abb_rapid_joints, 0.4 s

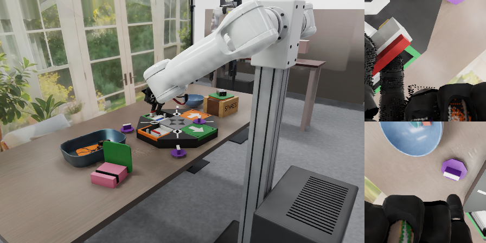R joints -18 -13 3 -107 -35 -9 25, 465 -294 205, -14 3 -99, -95 -29 13, 62, tips -30 -116 199, -12 -185 200, 0 -131 118, 8 -123 102, 20 -127 101. L joints 35 -66 -5 -80 59 29 -34, 542 22 84, 0 0 -100, 99 -10 0, 14, tips -24 147 188, -8 157 177, -19 132 96, -3 134 89, 8 132 78. Camera -325 938 550, 56 -73 -38, -79 -61 0
T_ROB_R: MoveAbsJ [-18.4,-13.1,2.6,-106.9,-34.9,-9.2,25.3], vmax, fine, tool0;
T_ROB_R: g_MoveTo 61.5;
T_ROB_R: Set_thumb [-30.0,-116.4,198.8];
T_ROB_R: Set_index [-12.3,-184.5,199.9];
T_ROB_R: Set_middle [0.3,-131.3,118.4];
T_ROB_R: Set_ring [8.3,-123.1,102.3];
T_ROB_R: Set_little [20.1,-126.9,100.8];
T_ROB_L: MoveAbsJ [34.8,-66.5,-4.6,-80.5,59.1,29.1,-33.7], vmax, fine, tool0;
T_ROB_L: g_MoveTo 14.2;
T_ROB_L: Set_thumb [-23.8,147.1,188.0];
T_ROB_L: Set_index [-8.4,156.5,177.5];
T_ROB_L: Set_middle [-18.5,132.3,96.2];
T_ROB_L: Set_ring [-3.4,133.8,88.8];
T_ROB_L: Set_little [8.5,132.0,77.6];

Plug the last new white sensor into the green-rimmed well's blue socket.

T_ROB_R: MoveAbsJ [-17.8,-14.5,3.2,-101.4,-29.9,-12.8,26.4], vmax, fine, tool0;
T_ROB_R: g_MoveTo 63.1;
T_ROB_R: Set_thumb [-29.9,-116.4,198.8];
T_ROB_R: Set_index [-12.3,-184.4,199.9];
T_ROB_R: Set_ring [8.4,-123.1,102.4];
T_ROB_R: Set_little [20.2,-126.9,100.9];
T_ROB_L: g_MoveTo 0.0;
T_ROB_L: Set_thumb [-24.0,146.9,188.1];
T_ROB_L: Set_index [-8.6,156.8,177.7];
T_ROB_L: Set_middle [-18.6,132.3,96.1];
